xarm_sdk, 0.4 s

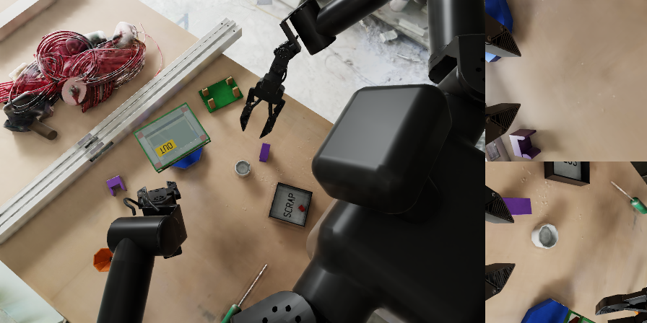R 327 -110 79, -13 70 -70, 96 27 9, 51. L 446 205 58, 52 -15 -84, 56 81 20, 60. Camera 137 185 964, 17 -22 -96, -79 -62 0
right.set_servo_cartesian([326.9, -109.5, 79.4, 172.9, -45.1, 110.7])
right.set_gripper_position(419)
left.set_servo_cartesian([445.7, 204.9, 57.6, 166.5, 30.5, 138.5])
left.set_gripper_position(493)

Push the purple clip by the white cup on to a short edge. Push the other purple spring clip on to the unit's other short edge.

right.set_servo_cartesian([311.3, -121.7, 72.3, 175.6, -39.3, 112.4])
right.set_gripper_position(414)
left.set_servo_cartesian([492.1, 240.6, 61.0, 170.9, 26.7, 145.7])
left.set_gripper_position(509)
